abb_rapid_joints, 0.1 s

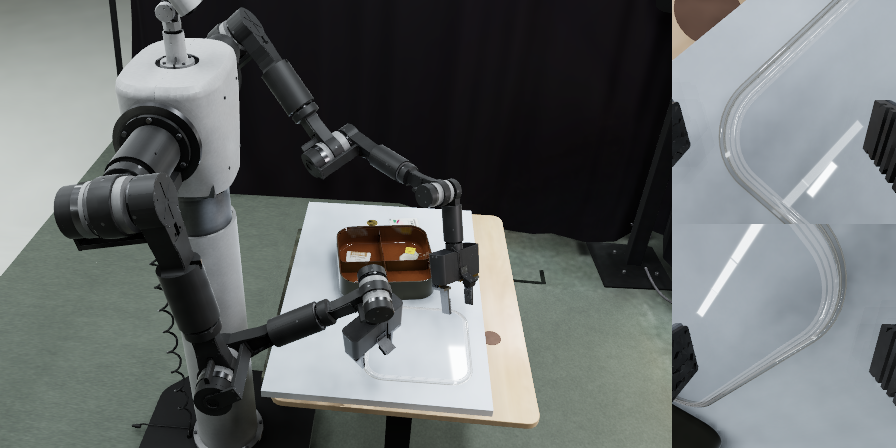R joints -78 87 85 -106 20 113 56, 444 -211 59, 3 26 -97, -67 -71 -21, 80. L joints -131 -111 136 -47 -27 67 -3, 639 -31 60, 14 -40 -91, -68 -71 21, 80. Camera 475 -1313 1159, -9 82 -56, 99 11 0
T_ROB_R: MoveAbsJ [-78.4,87.3,85.5,-106.1,20.0,113.3,55.5], vmax, fine, tool0;
T_ROB_R: g_MoveTo 80.0;
T_ROB_L: MoveAbsJ [-131.0,-111.0,136.0,-46.5,-27.4,66.6,-3.5], vmax, fine, tool0;
T_ROB_L: g_MoveTo 79.6;

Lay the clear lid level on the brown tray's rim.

T_ROB_R: MoveAbsJ [-78.8,87.2,85.0,-105.4,20.0,111.9,56.0], vmax, fine, tool0;
T_ROB_L: MoveAbsJ [-130.9,-111.1,136.0,-45.1,-27.6,65.5,-2.6], vmax, fine, tool0;
T_ROB_L: g_MoveTo 80.0;
